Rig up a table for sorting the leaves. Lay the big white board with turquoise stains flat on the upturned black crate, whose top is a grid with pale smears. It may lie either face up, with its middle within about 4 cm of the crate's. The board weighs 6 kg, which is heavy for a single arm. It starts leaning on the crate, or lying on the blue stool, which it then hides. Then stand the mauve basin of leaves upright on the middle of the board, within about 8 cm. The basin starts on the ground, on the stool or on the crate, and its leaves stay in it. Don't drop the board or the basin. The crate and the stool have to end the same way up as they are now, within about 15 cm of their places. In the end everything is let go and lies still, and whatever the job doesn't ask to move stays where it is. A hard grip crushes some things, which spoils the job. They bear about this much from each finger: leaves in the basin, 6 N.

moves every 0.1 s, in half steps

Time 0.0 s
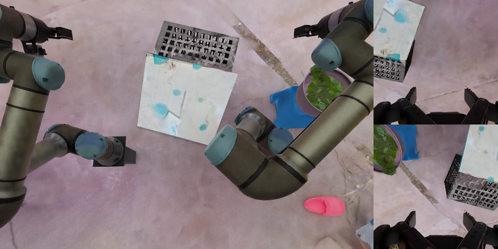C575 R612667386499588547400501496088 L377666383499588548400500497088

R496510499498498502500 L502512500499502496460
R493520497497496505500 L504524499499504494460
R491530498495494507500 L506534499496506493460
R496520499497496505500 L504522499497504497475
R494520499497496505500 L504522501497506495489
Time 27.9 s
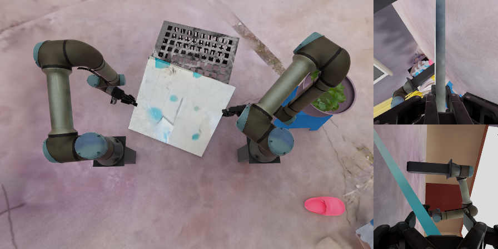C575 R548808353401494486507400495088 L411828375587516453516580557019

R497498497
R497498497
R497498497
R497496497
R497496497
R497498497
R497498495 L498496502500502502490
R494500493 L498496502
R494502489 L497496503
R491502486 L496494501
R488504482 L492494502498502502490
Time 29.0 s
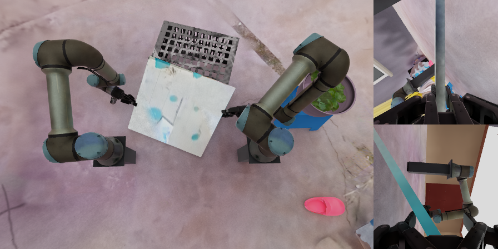C575 R547809351401494486507400495088 L411828375586517452516580557019

R486504481 L490492502
R483506479 L490492502497504503490
R483508477 L491492504
R482508475 L491492504499504504490
R482508475 L491492504
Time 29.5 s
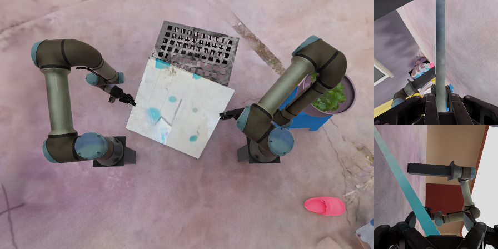C575 R543811347401494486507400496088 L409827375585518450516582556019

R480506476 L489490504499504504490
R480506476 L488490503
R480506476 L489490504497504503490
R480508476 L489492504
R480506476 L491492504499504504490
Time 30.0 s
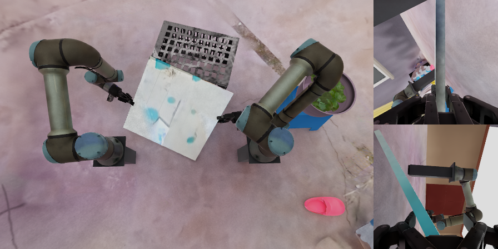C575 R539814343401494486507400496088 L406825375583519448515583554019

R480506476 L491492504
R478506476 L489492504499504504490
R478506476 L491492504
R479506478 L489492504498504502490
R481506478 L491492504498504502490
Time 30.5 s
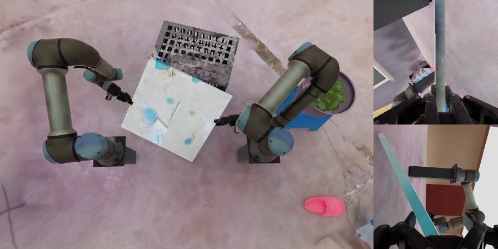C575 R535816338401494486507400496088 L404824376581520445515583553019

R481506478 L491492504
R481504479 L491492504498502502490
R487500486 L493494506
R487500488 L495496505500502502490
R489500486 L495496505
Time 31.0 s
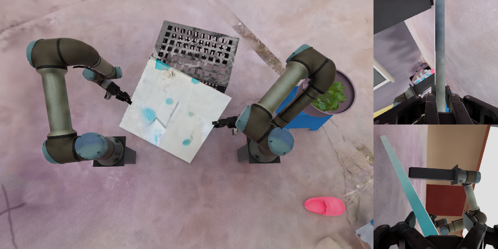C575 R532818335401494486507400496088 L403823376580521444515584552019

R487502486 L495496503500502502490
R489500486 L495496503
R492498491 L497496503
R494498491 L497496503
R497496495 L498496502498502502490
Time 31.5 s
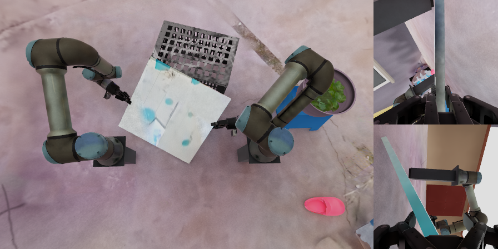C575 R531818334401494486507400496088 L402823376579522443514584552019

R497496495 L498496502
R497494495 L498496502
R497492495 L498496502
R497492495 L498494502
R497492495 L498494502
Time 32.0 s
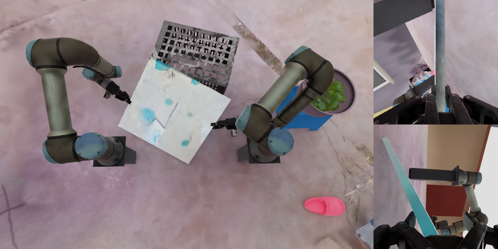C575 R531818333401494486507400495088 L402823376579522442514584552019

R497492495 L500494500
R497492495 L500494500
R497490495 L500494500498498500490
R499490494 L500496500
R499490496 L500496498
R499492496 L502496498
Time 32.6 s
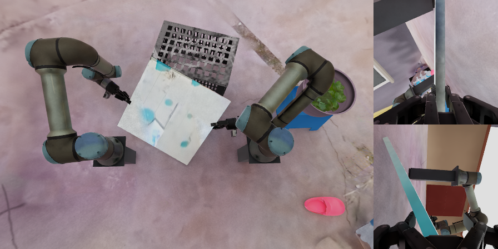C575 R531818333401494486507400495088 L402822376579522443514585551019

R497492495 L500496498498500500490
R497492495 L500496498
R497490495 L500494498
R497488495 L500494498496500501490
R496488493 L500494498
